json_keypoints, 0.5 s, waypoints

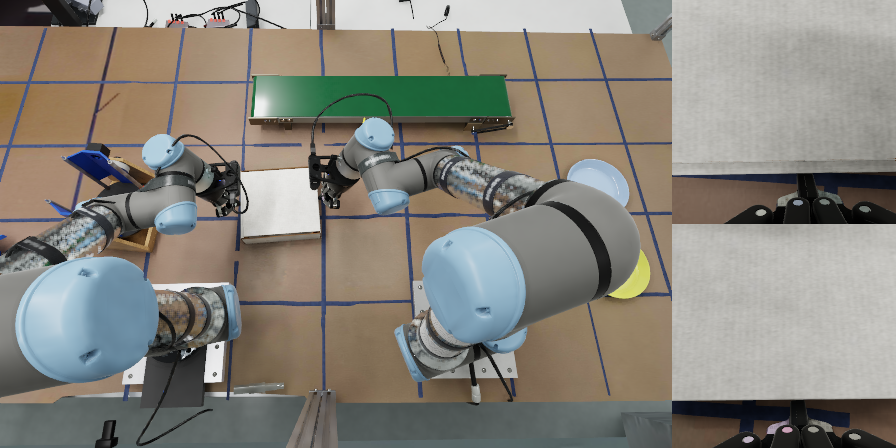R 356 -6 51, -3 37 -93, 100 8 0, 0. L 339 236 52, 2 -26 -97, -100 -8 0, 1. Camera -30 -29 987, 31 -1 -95, -1 -100 1
{"right": {"points": [359.6, -50.4, 162.5, 345.8, -7.2, 50.9, 366.0, -5.7, 50.9]}, "left": {"points": [336.7, 266.5, 168.3, 328.7, 234.9, 52.3, 349.8, 236.5, 52.4]}}

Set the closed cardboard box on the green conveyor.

{"right": {"points": [364.8, -48.3, 199.6, 351.2, -4.1, 88.4, 371.4, -2.5, 88.5]}, "left": {"points": [343.1, 262.6, 204.3, 335.7, 230.2, 88.5, 356.1, 231.7, 88.6]}}
